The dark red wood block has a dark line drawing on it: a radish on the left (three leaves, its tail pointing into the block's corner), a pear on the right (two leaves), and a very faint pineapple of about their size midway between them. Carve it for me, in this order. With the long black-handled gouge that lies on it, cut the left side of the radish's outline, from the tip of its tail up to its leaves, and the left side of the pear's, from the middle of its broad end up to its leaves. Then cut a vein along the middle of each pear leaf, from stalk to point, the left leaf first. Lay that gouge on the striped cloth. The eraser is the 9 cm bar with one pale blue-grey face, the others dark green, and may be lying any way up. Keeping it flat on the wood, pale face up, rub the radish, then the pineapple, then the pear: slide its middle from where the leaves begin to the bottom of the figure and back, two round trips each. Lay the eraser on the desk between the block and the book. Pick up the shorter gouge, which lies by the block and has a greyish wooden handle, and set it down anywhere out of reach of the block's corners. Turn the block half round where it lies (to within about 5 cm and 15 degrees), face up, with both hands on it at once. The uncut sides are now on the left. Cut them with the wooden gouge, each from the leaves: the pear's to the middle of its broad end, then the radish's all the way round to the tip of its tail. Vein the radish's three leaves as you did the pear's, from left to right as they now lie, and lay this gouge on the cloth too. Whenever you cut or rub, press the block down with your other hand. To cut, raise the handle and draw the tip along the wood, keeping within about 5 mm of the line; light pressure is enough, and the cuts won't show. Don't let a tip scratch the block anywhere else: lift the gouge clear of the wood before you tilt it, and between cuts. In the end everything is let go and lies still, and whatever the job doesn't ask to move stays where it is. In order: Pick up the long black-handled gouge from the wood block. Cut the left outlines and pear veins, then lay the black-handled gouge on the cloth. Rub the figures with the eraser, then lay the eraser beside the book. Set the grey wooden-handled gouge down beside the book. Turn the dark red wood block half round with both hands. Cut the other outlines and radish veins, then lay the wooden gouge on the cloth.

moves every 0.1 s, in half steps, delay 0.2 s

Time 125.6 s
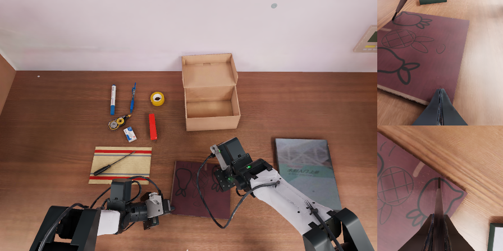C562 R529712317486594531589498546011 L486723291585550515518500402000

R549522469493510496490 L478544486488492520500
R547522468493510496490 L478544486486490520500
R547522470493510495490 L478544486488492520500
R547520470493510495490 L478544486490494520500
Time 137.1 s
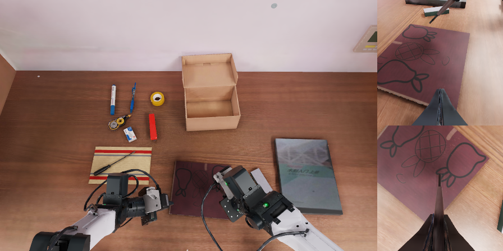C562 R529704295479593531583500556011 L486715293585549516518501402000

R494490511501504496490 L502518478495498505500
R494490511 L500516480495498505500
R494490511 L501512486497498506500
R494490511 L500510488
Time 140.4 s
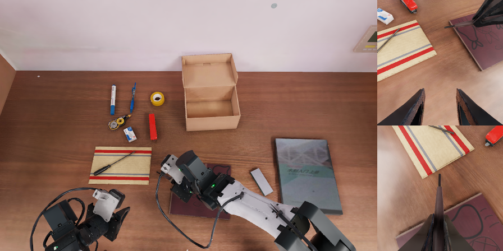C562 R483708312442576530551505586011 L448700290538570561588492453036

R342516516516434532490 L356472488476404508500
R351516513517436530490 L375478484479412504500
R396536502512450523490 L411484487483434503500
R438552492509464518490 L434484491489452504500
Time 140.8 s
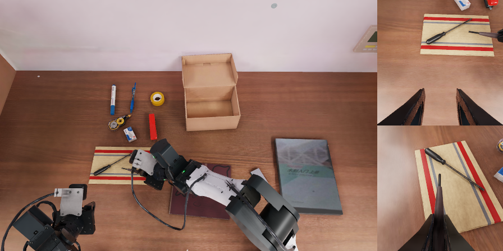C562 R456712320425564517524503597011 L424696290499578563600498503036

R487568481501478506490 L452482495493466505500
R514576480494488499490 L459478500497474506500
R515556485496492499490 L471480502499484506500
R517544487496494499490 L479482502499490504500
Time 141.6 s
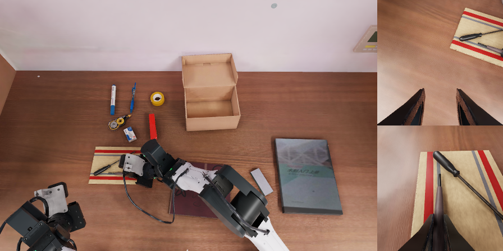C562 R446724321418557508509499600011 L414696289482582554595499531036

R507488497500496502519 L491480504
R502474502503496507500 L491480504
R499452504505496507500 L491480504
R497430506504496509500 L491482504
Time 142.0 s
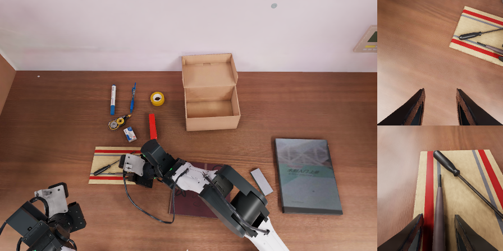C562 R446724321418557507509499600036 L415696288483582554595499532036

R513410498503496507500 L491482504
R527390495503496507500 L491482504
R557380481503496507500 L491482504
R586390466503496507500 L491482504
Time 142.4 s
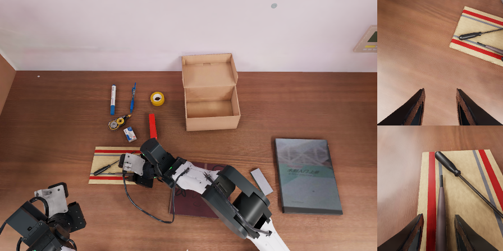C562 R446722321420559506509501600036 L415696288483582554595499532036

R597422462 L493484503
R589444462 L498492502
R567466468
R551478471498494500500
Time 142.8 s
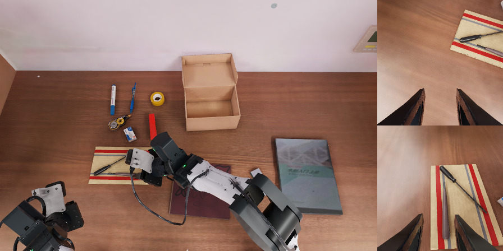C562 R457703317418557508510499600036 L414694289483582555595499531036

R538486475498494500500
R531490476498494500500
R524490482500494502500
R519490487499494504500
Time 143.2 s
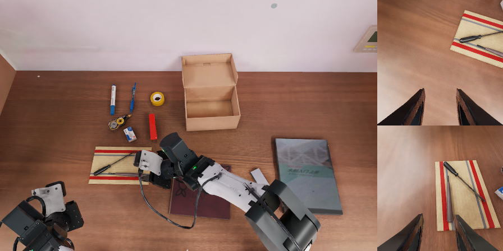C562 R463700314419558507509500600036 L414694289483582555595500531036

R516488491501494506500
R514486493503496507500
R514486493503496507500
R514486493503496507500
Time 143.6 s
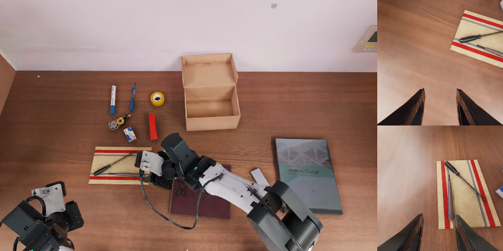C562 R464700314419558507508500600036 L414694289483582555595500531036

R514486493501496504500
R514486491501496504500
R514486493501496504500
R514486493501496504500
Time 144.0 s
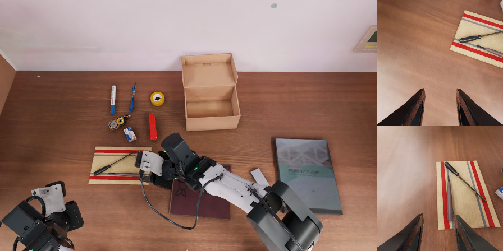C562 R464700314419558507508500600036 L414694289483582555595500531036

R514486493501496504500
R514488493501496504500
R514486491501496504500
R512490492
R512494492
R510498492
R509498494
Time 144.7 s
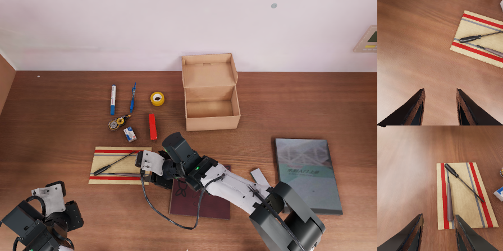C562 R464699314418557507508499600036 L414694289483582555595500531036

R509496494
R511496494
R510496492
R509496494
R509498494
R509496494
R509498494
R510496492
R510498492
R509498494
R509498494
R509496494
R509496494
R509496494
R509496494
R509496494
R509496494
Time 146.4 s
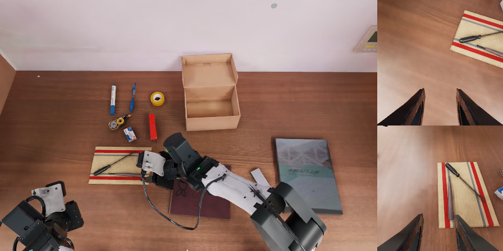C562 R465699313418557506507499600036 L414694289483582555595500531036

done
